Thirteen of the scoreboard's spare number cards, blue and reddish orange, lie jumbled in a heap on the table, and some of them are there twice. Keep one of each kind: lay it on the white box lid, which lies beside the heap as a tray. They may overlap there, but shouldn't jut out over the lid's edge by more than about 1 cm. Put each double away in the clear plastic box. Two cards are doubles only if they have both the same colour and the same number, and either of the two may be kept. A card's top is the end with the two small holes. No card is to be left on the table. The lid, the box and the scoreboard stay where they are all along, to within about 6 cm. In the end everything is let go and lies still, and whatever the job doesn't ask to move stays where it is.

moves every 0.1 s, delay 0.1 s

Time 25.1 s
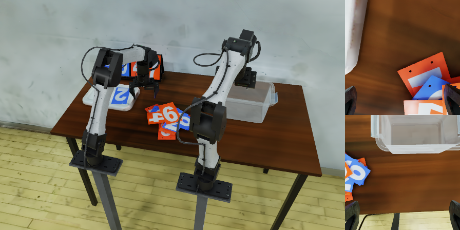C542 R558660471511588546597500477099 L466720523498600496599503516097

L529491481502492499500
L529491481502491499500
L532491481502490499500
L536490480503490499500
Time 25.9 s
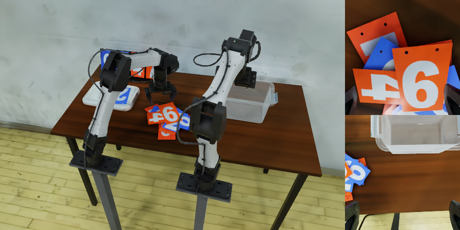C542 R558660471511588546597500477099 L486717513500600499596501527097

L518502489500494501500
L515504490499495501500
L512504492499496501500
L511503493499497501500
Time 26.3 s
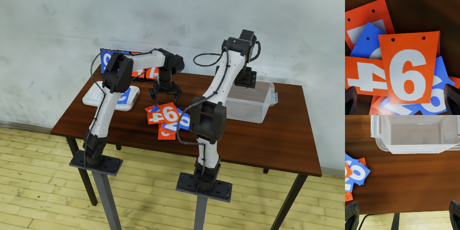C542 R558660471511588546597500477099 L491716510500600499595500531097

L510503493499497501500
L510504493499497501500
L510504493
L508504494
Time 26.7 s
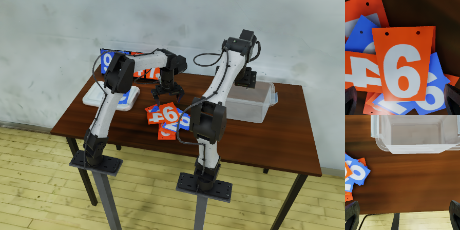C542 R558660471511588546597500477099 L494716509500600499594500533097

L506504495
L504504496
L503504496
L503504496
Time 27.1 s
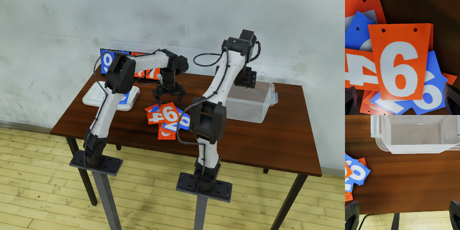C542 R558660471511588546597500477099 L495716509500600499594500534097

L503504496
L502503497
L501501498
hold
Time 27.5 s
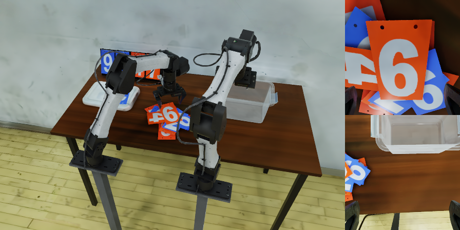C542 R558660471511588546597500477099 L495717508499600498594502534097

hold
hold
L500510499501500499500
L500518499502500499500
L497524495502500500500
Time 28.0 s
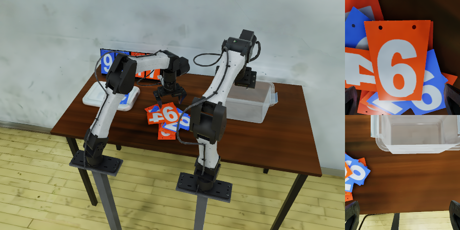C542 R558660471511588546597500477099 L496720508500600500594500534097

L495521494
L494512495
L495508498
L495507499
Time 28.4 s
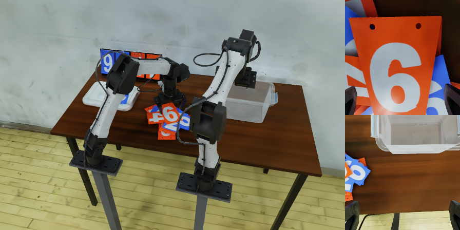C542 R558660471511588546597500477099 L496726507500600499594500534097

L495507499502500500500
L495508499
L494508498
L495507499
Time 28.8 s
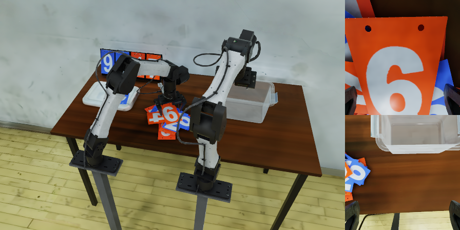C542 R558660471511588546597500477099 L496729507501600500594499534097

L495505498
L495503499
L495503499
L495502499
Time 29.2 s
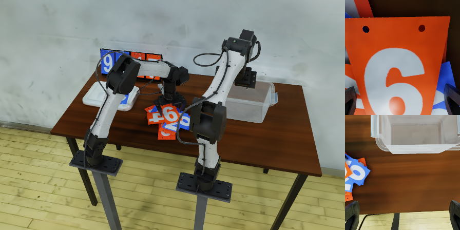C542 R558660471511588546597500477099 L496729507501600500594499534097

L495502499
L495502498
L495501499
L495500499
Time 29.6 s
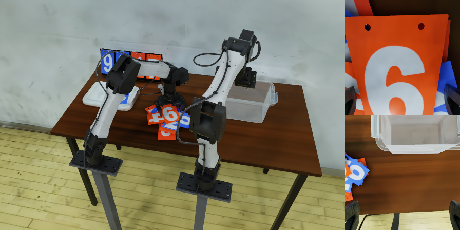C542 R558660471511588546597500477099 L496730507501600501594499534097

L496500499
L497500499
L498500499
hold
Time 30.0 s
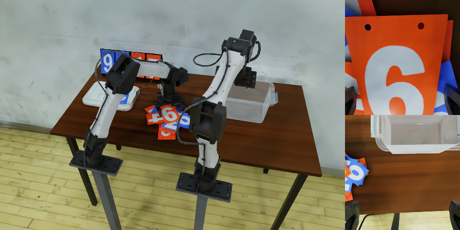C542 R558660471511588546597500477099 L495730507500600501594499534097

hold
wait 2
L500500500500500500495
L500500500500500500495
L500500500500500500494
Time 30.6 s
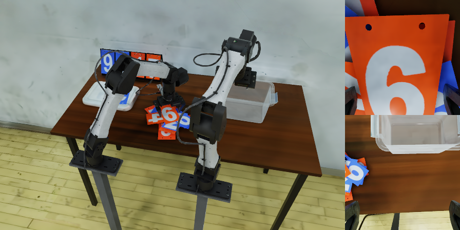C542 R558660471511588546597500477099 L495730506500600502594500534093

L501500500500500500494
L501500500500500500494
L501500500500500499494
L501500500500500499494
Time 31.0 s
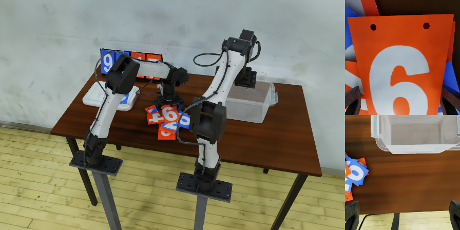C542 R558660471511588546597500477099 L495730507500600502594500534085

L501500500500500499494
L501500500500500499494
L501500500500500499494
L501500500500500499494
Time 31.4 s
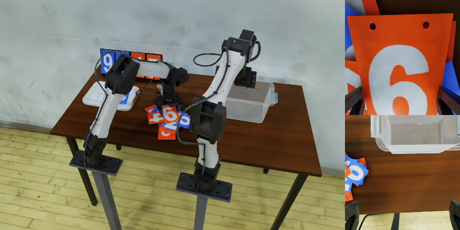C542 R558660471511588546597500477099 L495730507500600502594500534076

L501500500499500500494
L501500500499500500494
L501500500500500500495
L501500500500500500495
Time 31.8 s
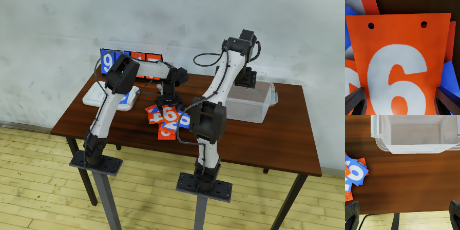C542 R558660471511588546597500477099 L495730507500600502594500534074

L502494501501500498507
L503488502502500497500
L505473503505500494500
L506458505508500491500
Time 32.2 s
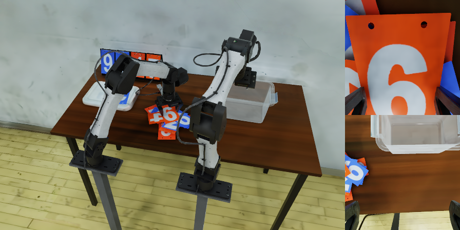C542 R558660471511588546597500477099 L495729506500600502594499534074

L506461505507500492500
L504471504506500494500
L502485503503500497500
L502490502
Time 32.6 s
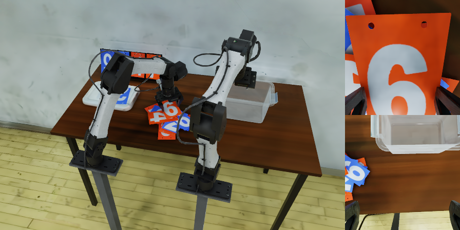C542 R558660471511588546597500477099 L496722507506600507594492534074

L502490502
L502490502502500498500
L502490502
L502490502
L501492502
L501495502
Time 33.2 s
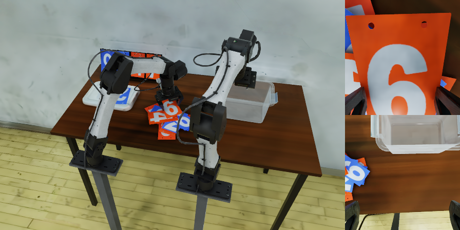C542 R558660471511588546597500477099 L496720507507599508594490534074

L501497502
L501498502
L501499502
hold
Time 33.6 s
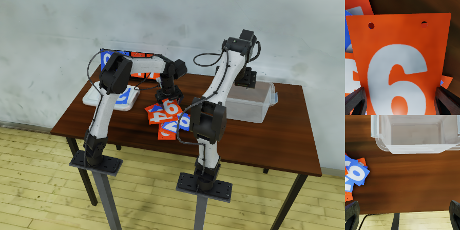C542 R558660471511588546597500477099 L497719508508599508593489534074

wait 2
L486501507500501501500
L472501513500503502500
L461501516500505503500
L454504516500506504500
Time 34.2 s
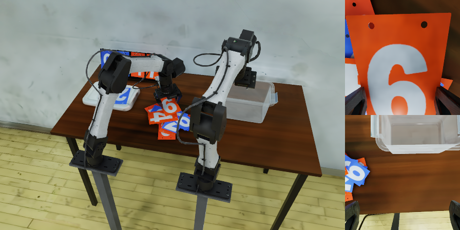C542 R558660471511588546597500477099 L491718512508599509594489533074

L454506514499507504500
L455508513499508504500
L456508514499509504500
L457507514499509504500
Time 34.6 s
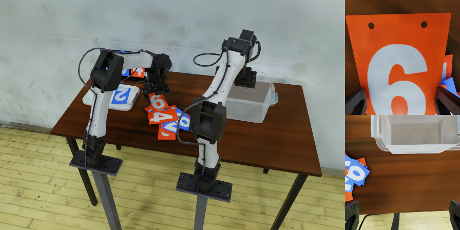C542 R558660471511588546597500477099 L477718518505599509595492530074

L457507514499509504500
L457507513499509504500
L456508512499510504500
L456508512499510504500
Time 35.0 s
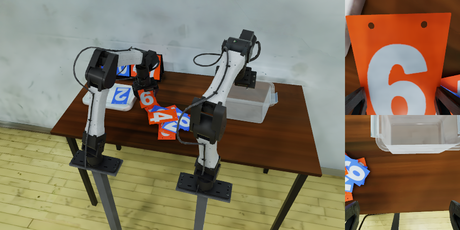C542 R558660471511588546597500477099 L464718524504600509597494525074

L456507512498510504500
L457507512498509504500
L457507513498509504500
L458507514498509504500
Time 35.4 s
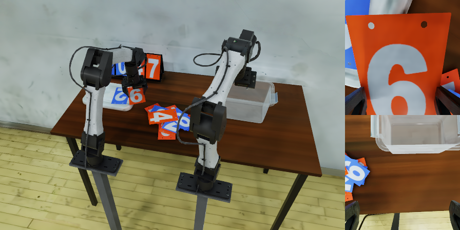C542 R558660471511588546597500477099 L450718529502600509598496519074

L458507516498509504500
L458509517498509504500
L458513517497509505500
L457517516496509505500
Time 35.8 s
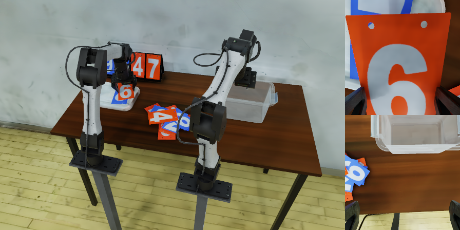C542 R558660471511588546597500477099 L436716536501599511599497514074

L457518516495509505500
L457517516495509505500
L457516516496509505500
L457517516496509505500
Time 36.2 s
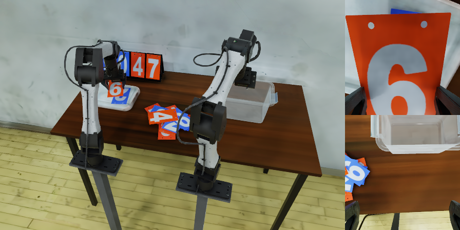C542 R558660471511588546597500477099 L423717542498599511600501509074

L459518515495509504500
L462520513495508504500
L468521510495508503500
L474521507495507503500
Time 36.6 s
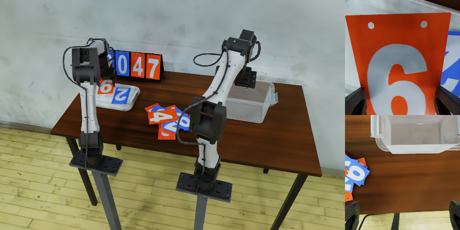C542 R558660471511588546597500477099 L410717547496599511600504503074

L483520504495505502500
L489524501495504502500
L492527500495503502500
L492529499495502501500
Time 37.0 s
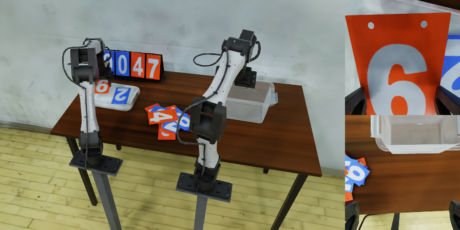C542 R558660471511588546597500477099 L407719548495599510600505499074

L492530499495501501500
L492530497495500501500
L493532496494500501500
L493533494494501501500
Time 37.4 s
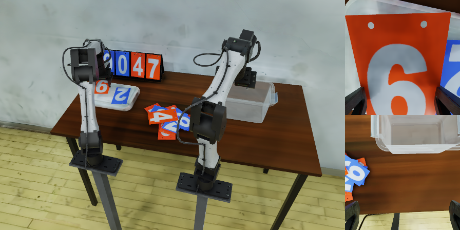C542 R558660471511588546597500477099 L406720550495599512600506499074

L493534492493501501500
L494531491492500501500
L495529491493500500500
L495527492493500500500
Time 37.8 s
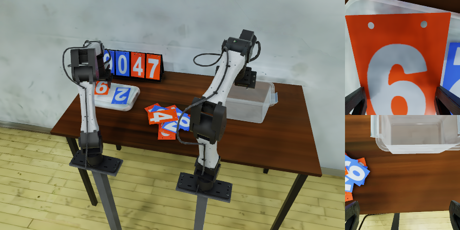C542 R558660471511588546597500477099 L406722551494599512600506498074

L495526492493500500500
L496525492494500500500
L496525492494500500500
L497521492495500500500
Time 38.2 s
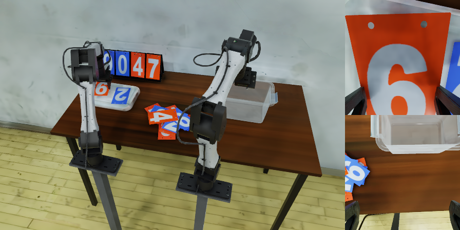C542 R558660471511588546597500477099 L405725550495599509600506498074

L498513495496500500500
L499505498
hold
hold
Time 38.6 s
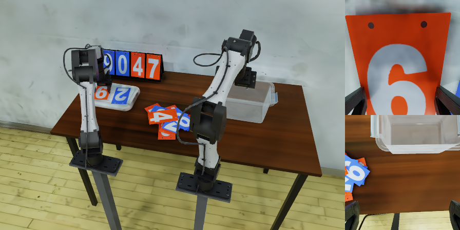C542 R558660471511588546597500477099 L404729548495600506600505498074

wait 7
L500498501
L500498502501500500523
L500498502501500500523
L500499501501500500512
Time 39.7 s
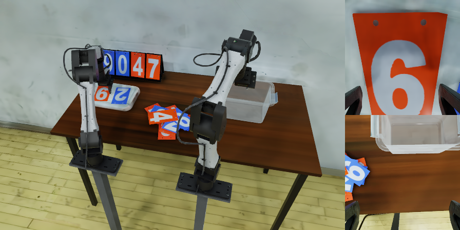C542 R558660471511588546597500477099 L404729548495600506600505498096

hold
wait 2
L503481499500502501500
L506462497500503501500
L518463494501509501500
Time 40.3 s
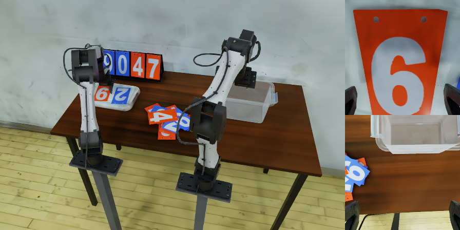C542 R558660471511588546597500477099 L404726546495600502600505497096

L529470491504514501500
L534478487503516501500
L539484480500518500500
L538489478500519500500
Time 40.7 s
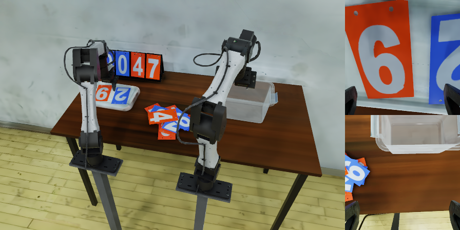C542 R558660471511588546597500477099 L413720543494600504598506484096

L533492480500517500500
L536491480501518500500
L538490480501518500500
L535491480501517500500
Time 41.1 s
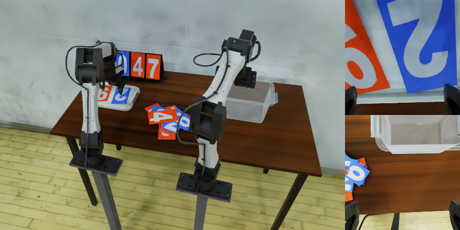C542 R558660471511588546597500477099 L424720537495600502594506466096

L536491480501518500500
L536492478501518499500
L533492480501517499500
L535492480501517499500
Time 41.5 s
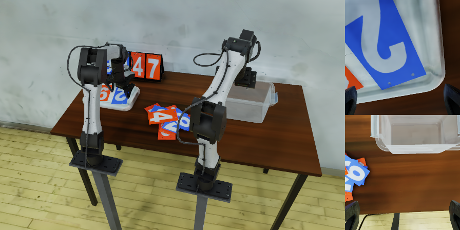C542 R558660471511588546597500477099 L435720531495600501586505449096

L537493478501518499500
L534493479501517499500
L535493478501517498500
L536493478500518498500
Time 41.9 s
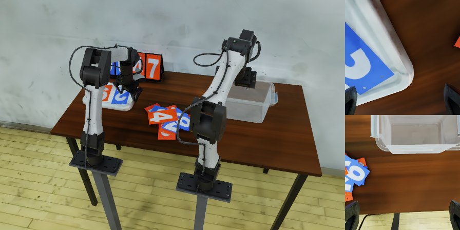C542 R558660471511588546597500477099 L445720525494600501576505435096

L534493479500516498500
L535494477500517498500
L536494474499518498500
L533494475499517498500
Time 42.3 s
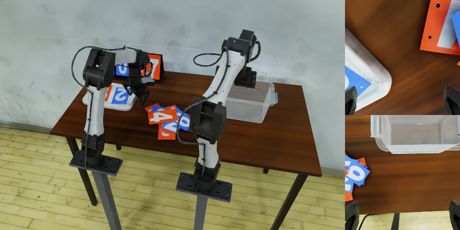C542 R558660471511588546597500477099 L457720520494600501563504422096

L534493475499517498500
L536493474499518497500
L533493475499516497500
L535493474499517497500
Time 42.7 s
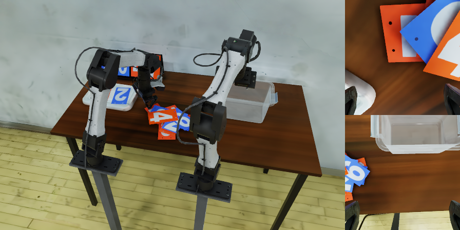C542 R558660471511588546597500477099 L468720514495600501548504412096

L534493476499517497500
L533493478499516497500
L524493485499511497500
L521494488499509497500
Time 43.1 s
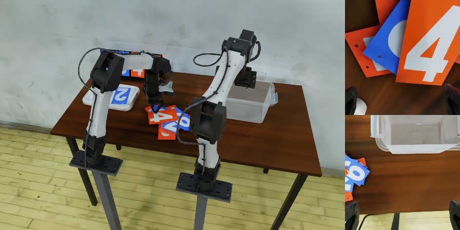C542 R558660471511588546597500477099 L477719508496600502533503406096

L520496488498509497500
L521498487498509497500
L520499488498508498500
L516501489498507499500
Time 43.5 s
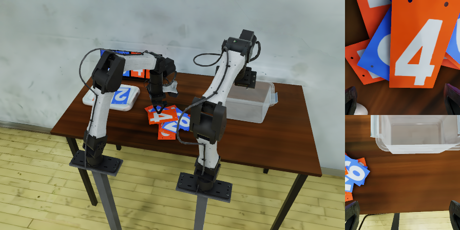C542 R558660471511588546597500477099 L481717506497600502526503404096

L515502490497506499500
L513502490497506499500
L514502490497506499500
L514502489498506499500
